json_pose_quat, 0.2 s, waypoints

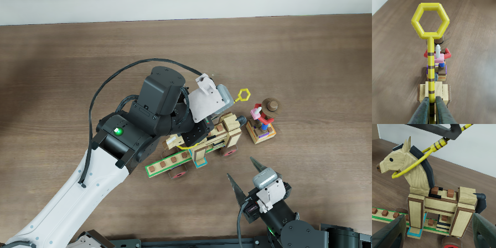R 161 -97 242, 85 48 -22, 51 -86 9, 55. L 278 -42 291, 31 -76 -56, -93 -38 0, 4. Camera 29 31 896, 35 -1 -94, -3 -100 0
{"right": {"position": [0.161, -0.097, 0.242], "rotation": [0.131, -0.745, -0.235, -0.610], "gripper": 0.055}, "left": {"position": [0.278, -0.042, 0.291], "rotation": [0.259, 0.734, -0.494, 0.388], "gripper": 0.004}}

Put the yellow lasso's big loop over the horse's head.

{"right": {"gripper": 0.056}, "left": {"position": [0.279, -0.048, 0.284], "rotation": [0.245, 0.742, -0.505, 0.367], "gripper": 0.000}}
